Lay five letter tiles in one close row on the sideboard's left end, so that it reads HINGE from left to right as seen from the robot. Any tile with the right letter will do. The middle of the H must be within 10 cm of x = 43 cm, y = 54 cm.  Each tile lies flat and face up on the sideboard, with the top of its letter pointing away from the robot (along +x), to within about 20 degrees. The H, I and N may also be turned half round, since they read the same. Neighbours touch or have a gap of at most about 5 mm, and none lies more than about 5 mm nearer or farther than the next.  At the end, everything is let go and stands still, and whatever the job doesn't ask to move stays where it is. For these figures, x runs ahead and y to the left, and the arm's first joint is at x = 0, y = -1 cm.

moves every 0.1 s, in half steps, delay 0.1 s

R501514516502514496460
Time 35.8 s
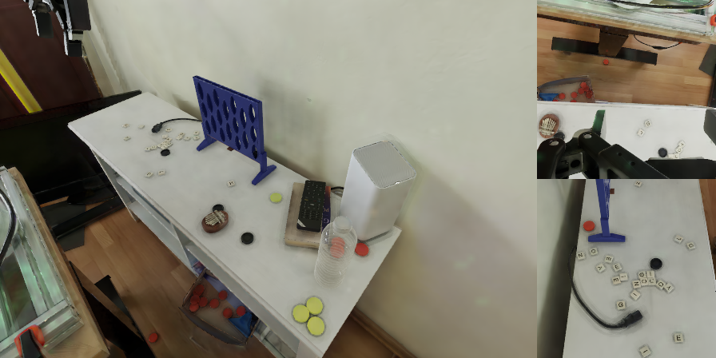C545 R410541368472595486422486560087e348441298

R504530530503526493460
R503550550504534491460
R502564563504538491460
R503562561502534492464
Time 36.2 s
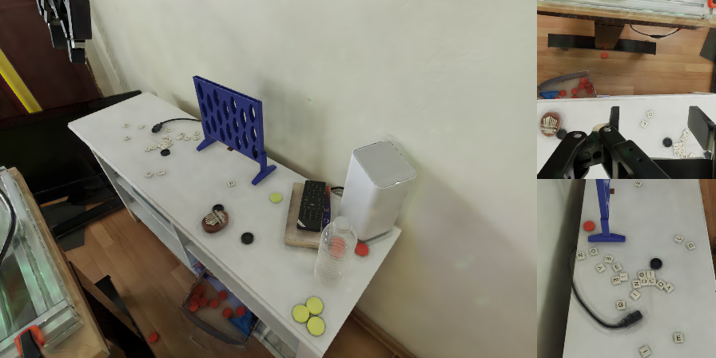C545 R411546373475596491429488569054e350440300

R504566563501532494474
R507566567501532494484
R507570571501534494494
R505574575501534494500
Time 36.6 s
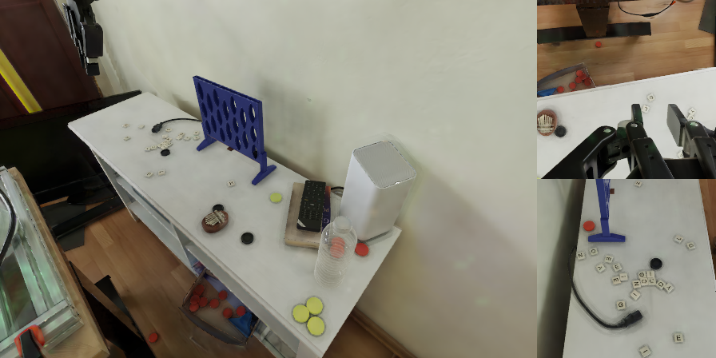C545 R412555382478597496440490579028e354439307

R504574577501534494500
R504576577501534494500
R504576577501534494500
R504576577501532494500
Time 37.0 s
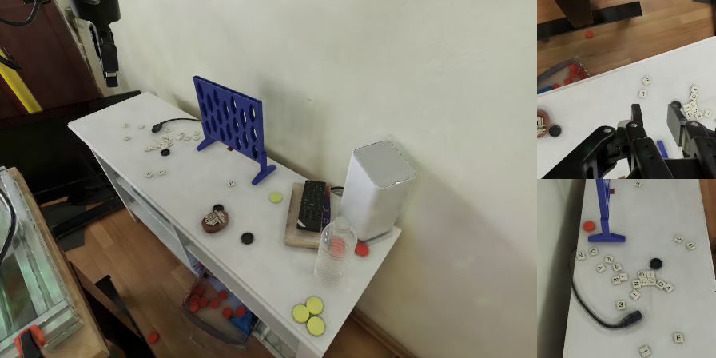C545 R413566392481598499453491588028e361438316

R505574579499532493500
R507572580499534493500
R507572585498534495500
R507572585500534496500
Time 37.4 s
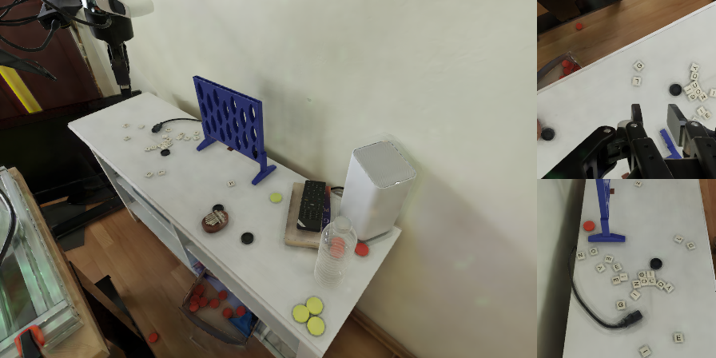C545 R413576402486599502466494594028e369438326

R509574586500534496500
R509576586498534495500
R509576586498534495500
R512578585496532494500
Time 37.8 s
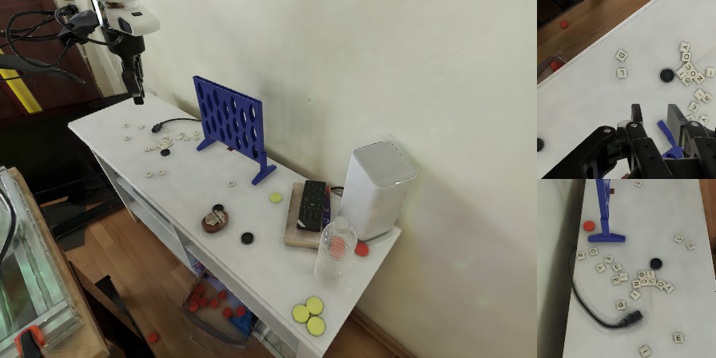C545 R414587413490599504482495598028e377442337

R512578585496532494500
R512578585496532494500
R514578584494532493500
R517580583495532491500
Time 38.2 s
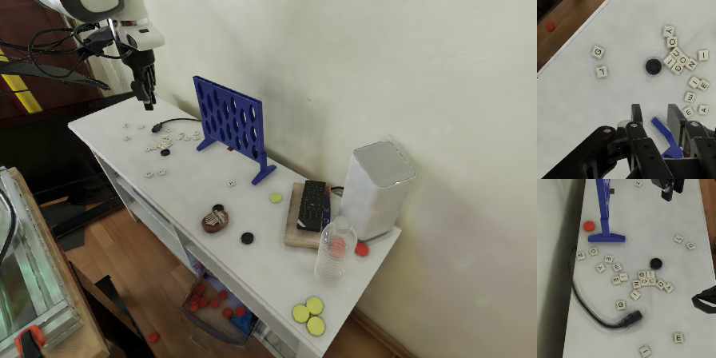C545 R414597423493600503497497600028e384448349

R518580581495532491500
R518580581495532491500
R518580581495532491500
R520580582495532491500
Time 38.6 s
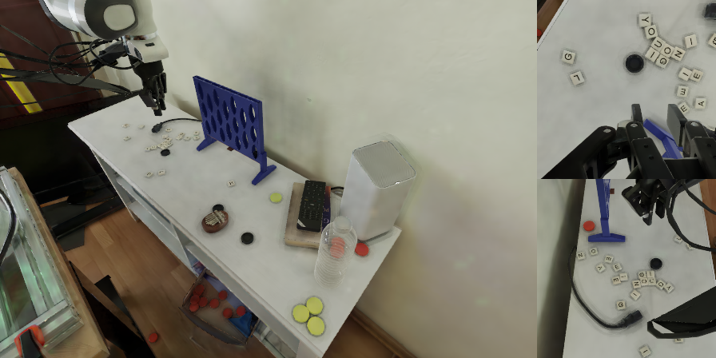C545 R415608433497600502512499599028e388456361

R520582582494524493500
R520582577496514494500
R521576569497508497500
R520568557
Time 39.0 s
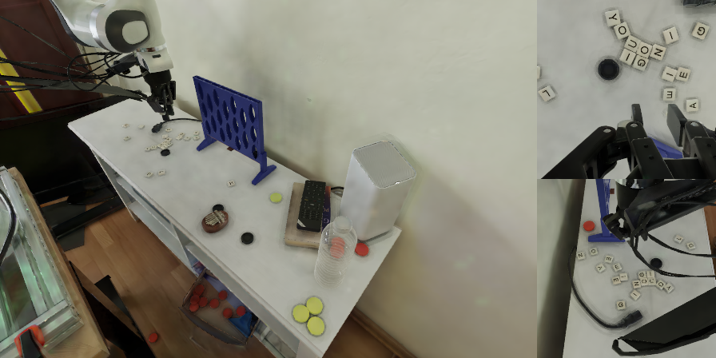C545 R415618443498600500521500598028e389465372

R519558546
R516548536
R514540531
R511528525
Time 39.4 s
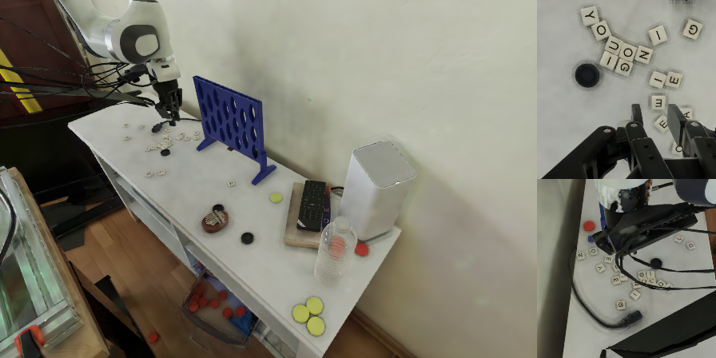C545 R417626448498600500522501598028e391472378

R511524520
R509520515
R510520511
R508522510
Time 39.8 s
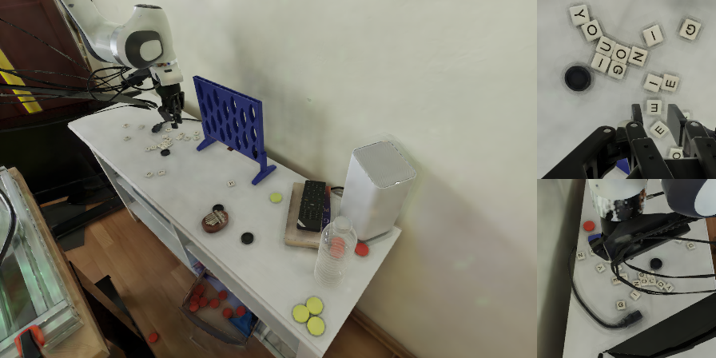C545 R417629449498600499522501598028e392476380

R509522509
R509518509
R507512508
R507506508
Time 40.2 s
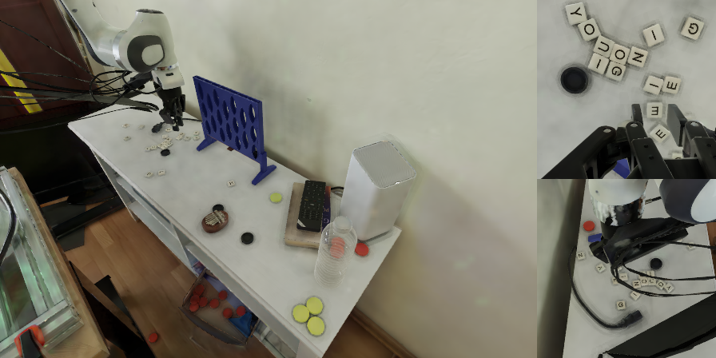C545 R417632450498600499522501598028e392478381

R507502508
R507502508
R507502508
R506502505
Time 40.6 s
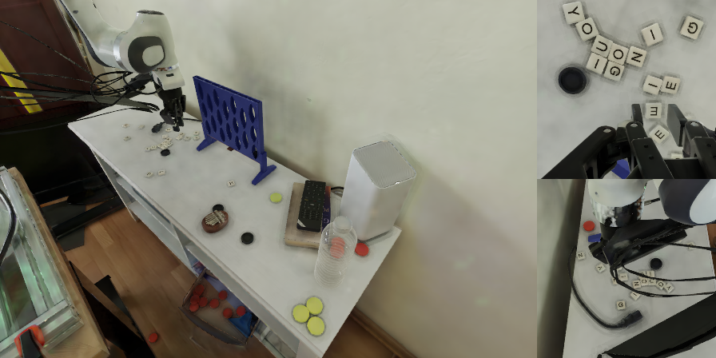C545 R417632450499600500522501597028e392478381

R505502504
hold
hold
hold
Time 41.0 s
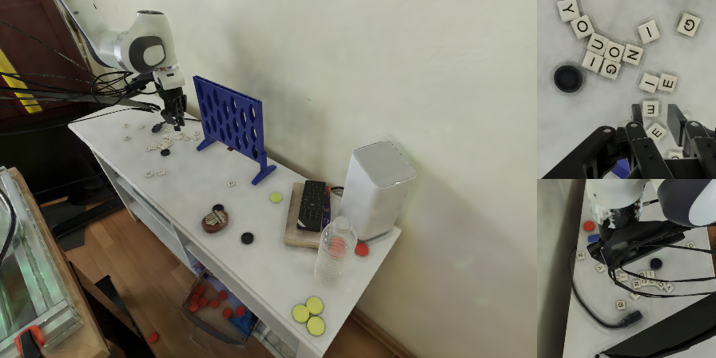C545 R418632451500600499523501597028e392479382

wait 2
R509514500
R517528501
R519530502
R517536501
R514536502
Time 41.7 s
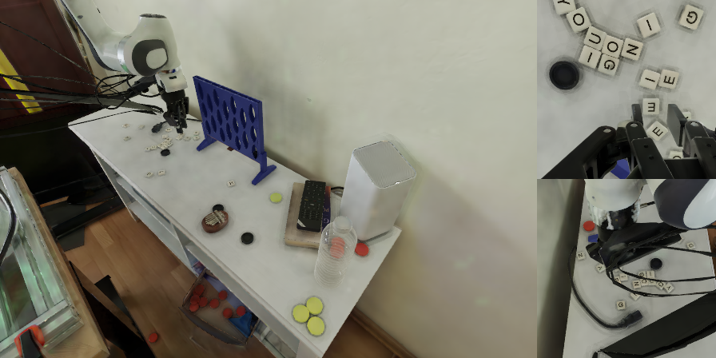C545 R420636451500600499523501597028e393481383

R512532503
R509524504
R507520503
R505518503
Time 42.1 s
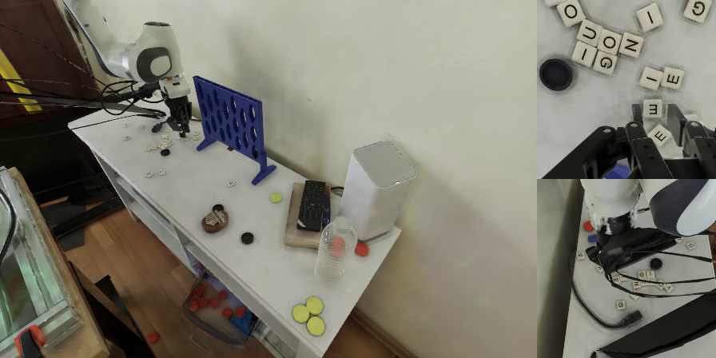C545 R421640451500600499524501597028e393485384

R504512502
R504512502
R504512502
R504512502
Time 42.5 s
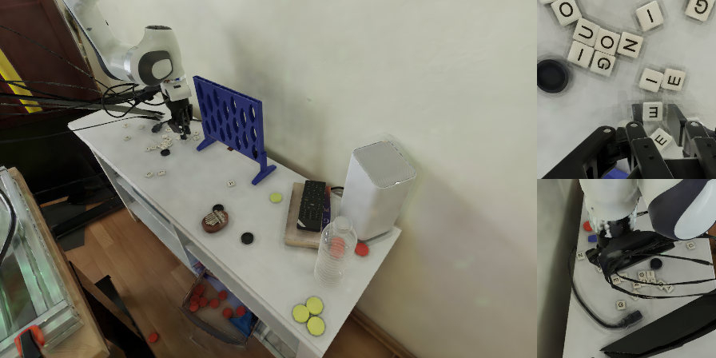C545 R421642451500600499524501597028e394486385

R504510500
R503508499
R503508499
R503506499
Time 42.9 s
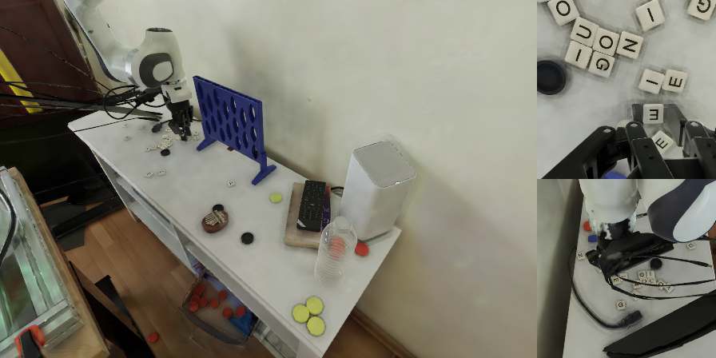C545 R421643451500600499524501597028e394488385

R502504501
hold
hold
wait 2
R503500499502496501472
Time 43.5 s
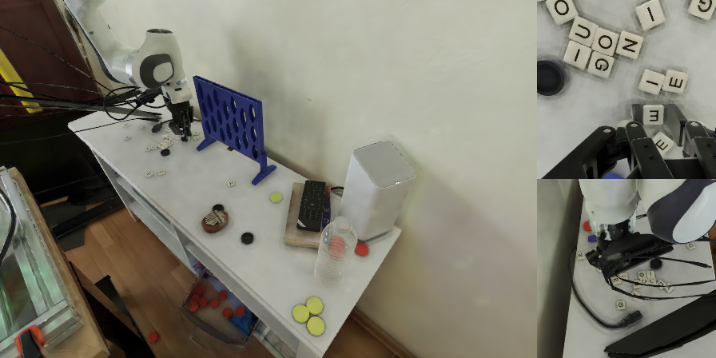C545 R421644451501600499523501597028e394488386

R500500500502498501472
R498500499502498501476
R496500500501500503484
R496500500501500503483
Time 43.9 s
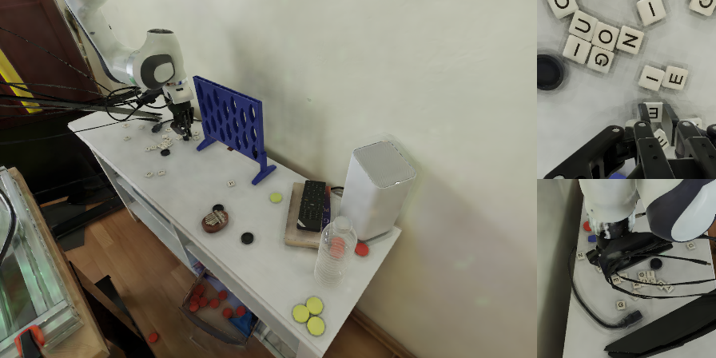C545 R422644451501600500522500598017e395488385

R496500498499500502483
hold
hold
hold
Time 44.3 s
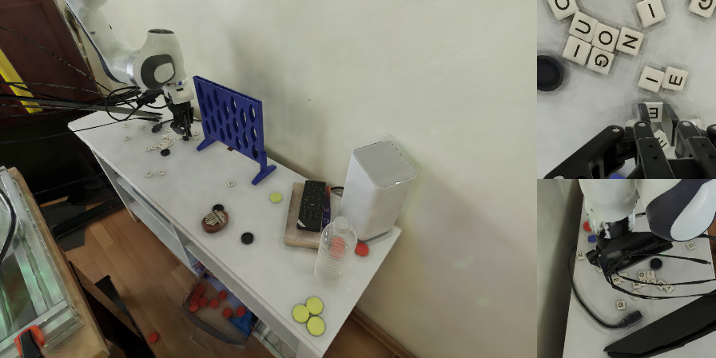C545 R422644451500600500522500598017e395488385

hold
R496480498500494500490
R496460500500486500490
R475436506500472500490
R457414511500460500490
R433418516497456501490
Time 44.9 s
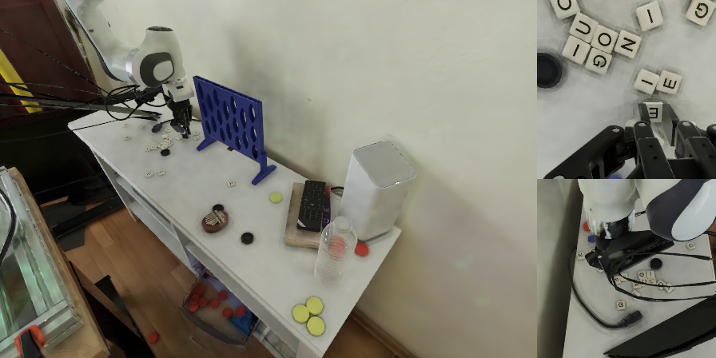C545 R420640454500600502512498599017e394486385

R418428515496456500490
R418444511494462499490
R416462510495462497490
R415474512495462497490
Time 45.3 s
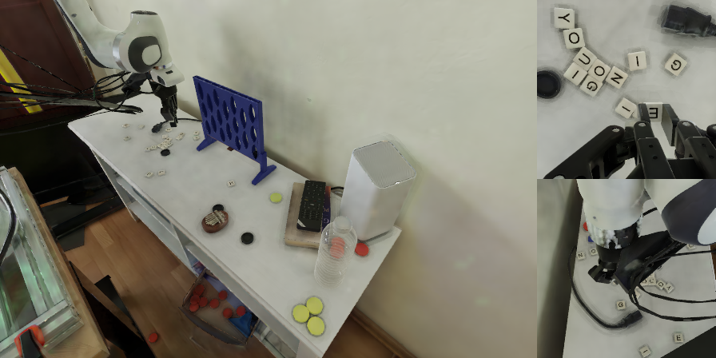C545 R408633459499600502491498600017e390481384

R423480511495464497490
R422480512495464497490
R422480517495462496490
R429480520495464496490
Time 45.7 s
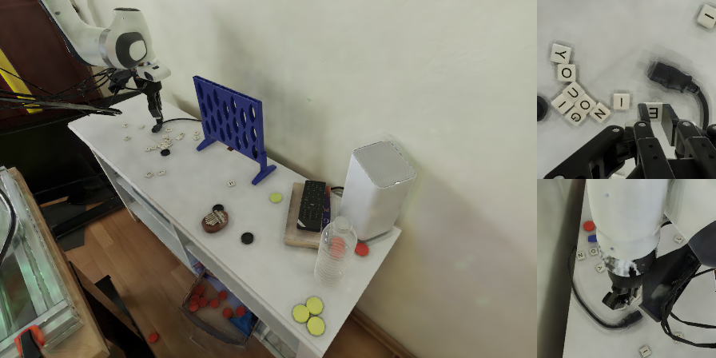C545 R394632463498600502473498596017e385481385

R429480525495462496490
R434480525495462496490
R446484522495466496490
R456488519495466496490
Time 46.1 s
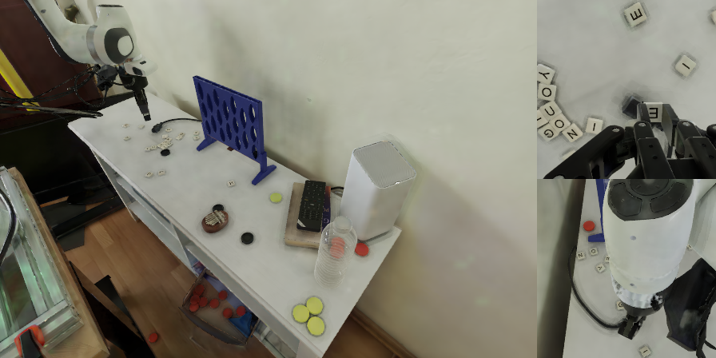C545 R382630467498600502456498590017e381480386

R467492515495468496490
R474494514497472497490
R479496512497476497490
R485498509497482497490
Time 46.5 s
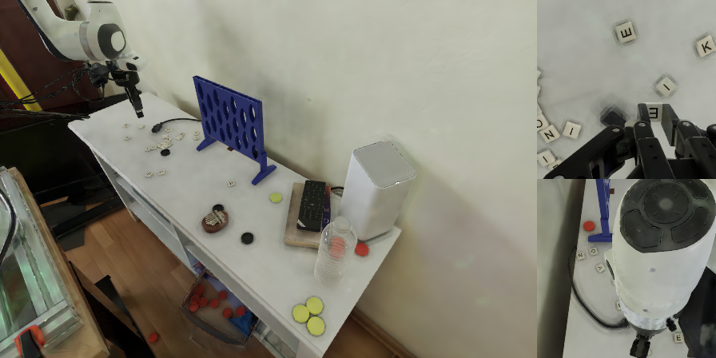C545 R376629469498600502444498583017e379481387

R488500508495482496490
R490500507495480496490
R488500508495478496490
R487498509497476497490
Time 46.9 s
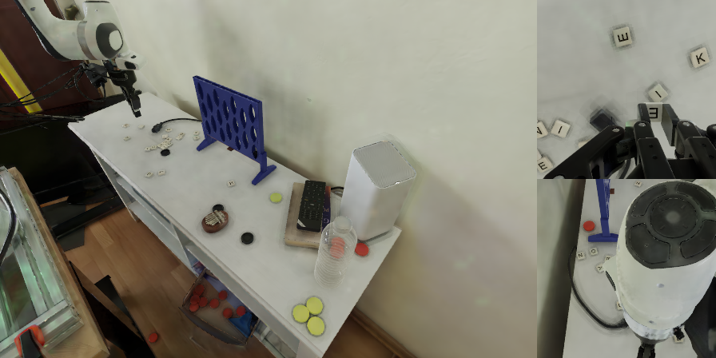C545 R374629470498600501436498577017e379481387

R488498508497478497490
R493498506495484496490
R498500504495490496490
R503500503495494496490
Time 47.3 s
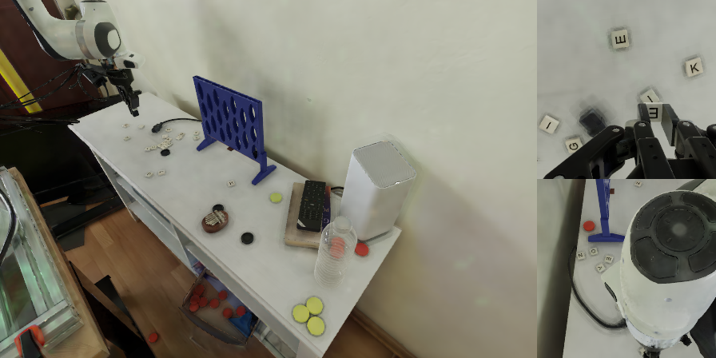C545 R372629471498600501430498572017e378482388

R505500503497496497490
R506500501
R504498500
R504498500
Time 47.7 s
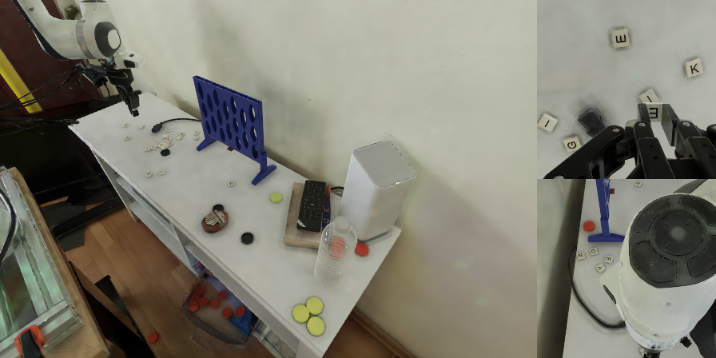C545 R372629471499600501429499571017e378482388

hold
hold
hold
hold
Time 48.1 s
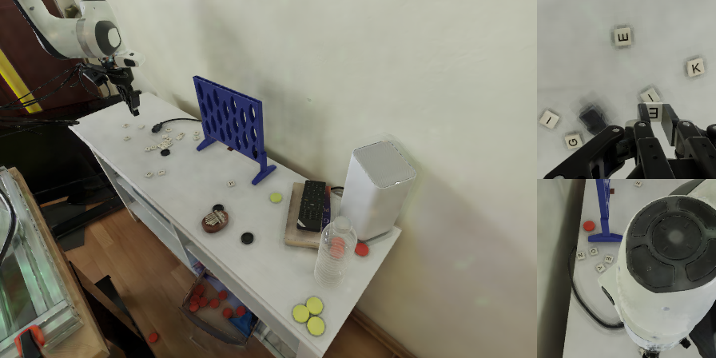C545 R372629471499600500429500570017e378482388

hold
hold
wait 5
R492500494
R484500486
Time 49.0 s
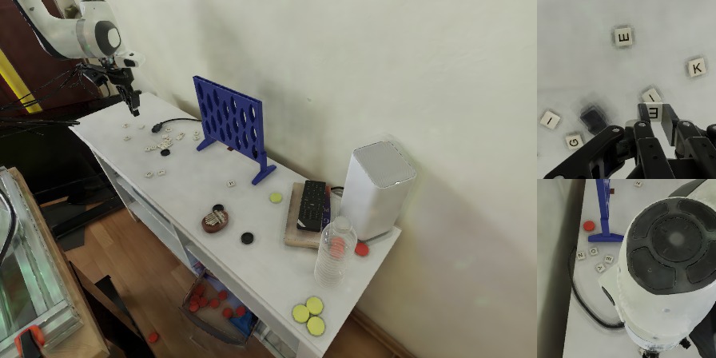C545 R372629471500600500429500570017e378482388

R481500480
R483500479
R486498478
R488494479
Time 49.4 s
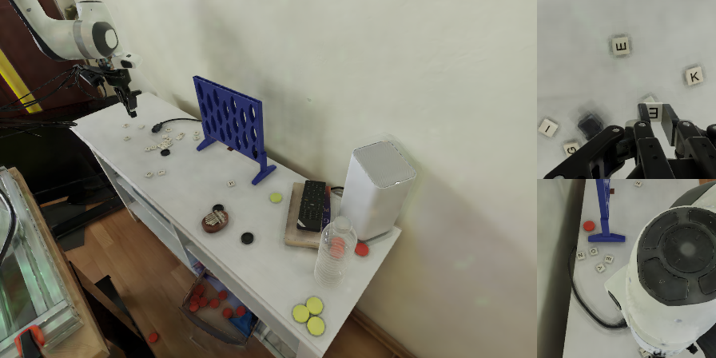C545 R370630469500600499429501570017e377482388

R488492479
R486490478
R488488479
R491486481
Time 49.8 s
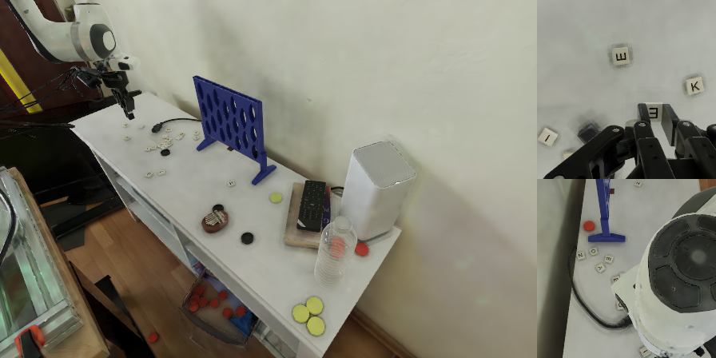C545 R368631467500600498429501570017e376482388

R496484485
R499484488
R502484490
R502486492
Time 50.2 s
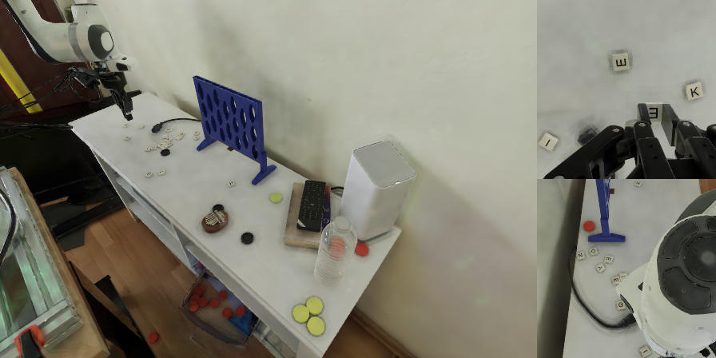C545 R367631467500600499429501570017e376481388

R500488491
R499490493
R500494496
hold
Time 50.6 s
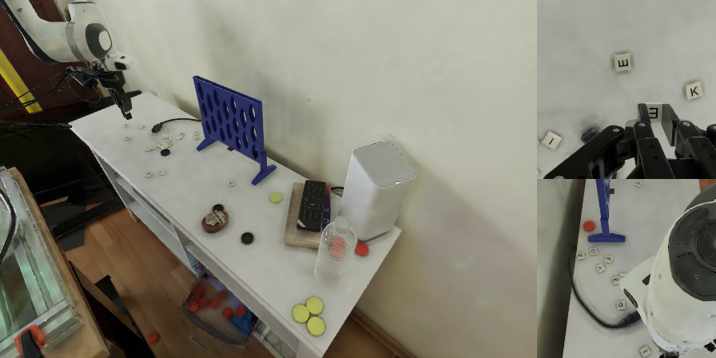C545 R367629465500600500429500570017e375479387

hold
R501504503
R499504502
R498504504
R498504504
R498504504
R498504504
R498504504
R498504504
R498504504
R498504504
R498504504
R498504504
R498502504
hold
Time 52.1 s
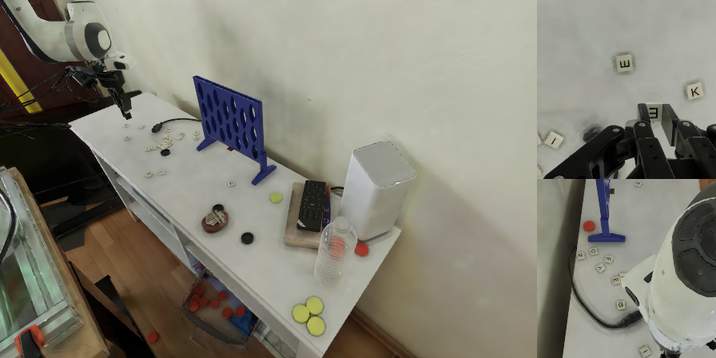C545 R367629465500600500429500570017e375479387

hold
hold
hold
hold
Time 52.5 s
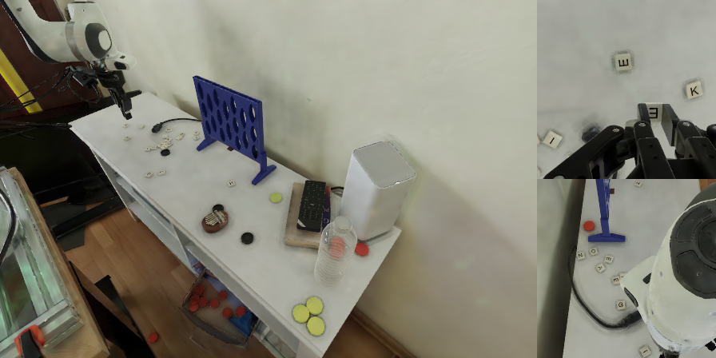C545 R367629466500600500429500570017e375479387

hold
R484502491
R471506482
R451514469
R436520457
R451516462
R461524465
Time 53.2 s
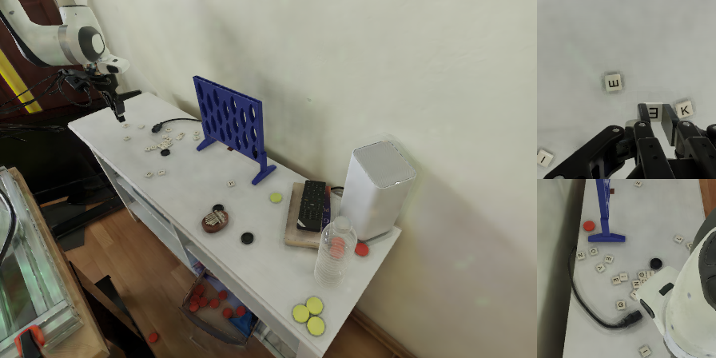C545 R358632462499600500429500570017e372479388

R477528469
R488526474
R496530480
R501530487
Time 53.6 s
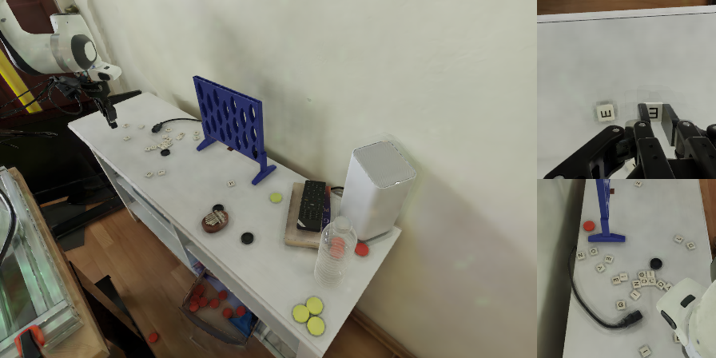C545 R353636459499600500429499570017e370481389

R506526492
R509526495
R510522498
R511516501
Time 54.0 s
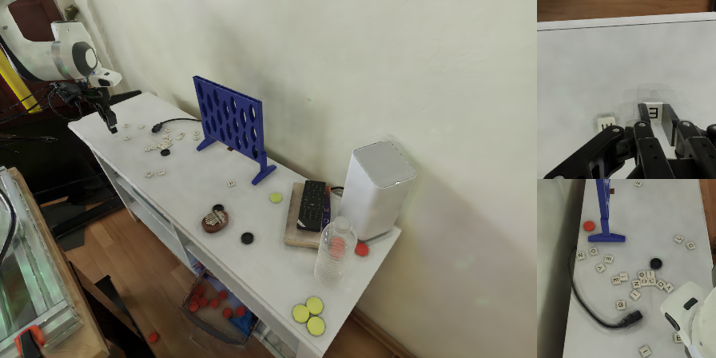C545 R353639458499600499429499571017e369483390

R510514502
R509514504
R507514503
R507514503
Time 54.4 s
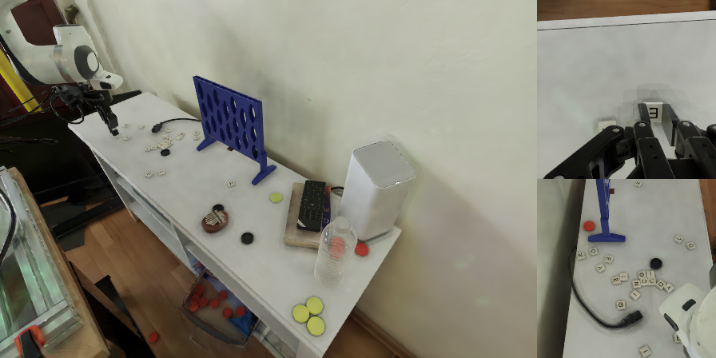C545 R353641458499600499429499571017e369485390

R507512503
R508510502
R510506502
R510506502
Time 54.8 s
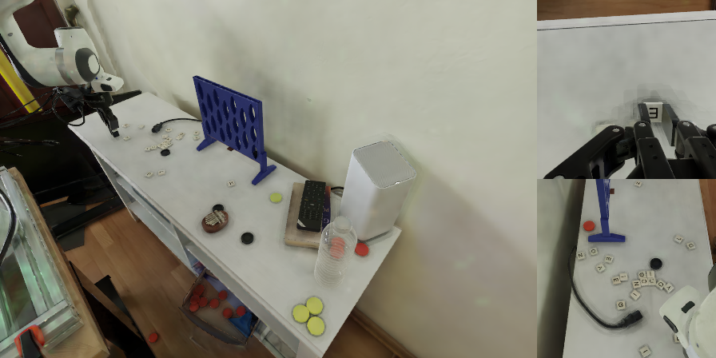C545 R353643458499600499429499571017e369486391

R510504502
R510504502
R508502502
R508502502
R508502502
R508500502
R508500502
R504500500
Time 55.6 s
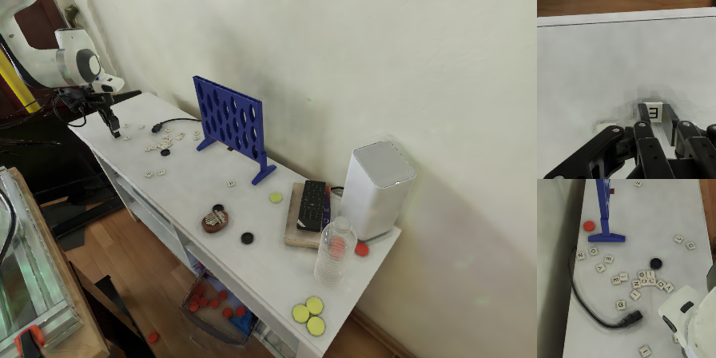C545 R354643458499600500429500570017e369486391

hold
hold
hold
hold
R500500500500500500514
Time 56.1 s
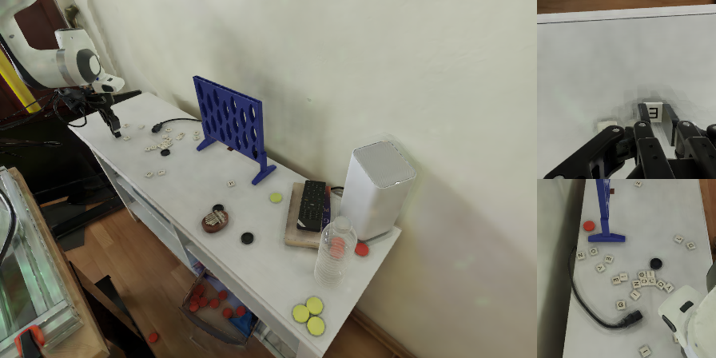C545 R354643458500600500429500570017e368486391

R500500500500500500512
R500500500500500500512
hold
hold
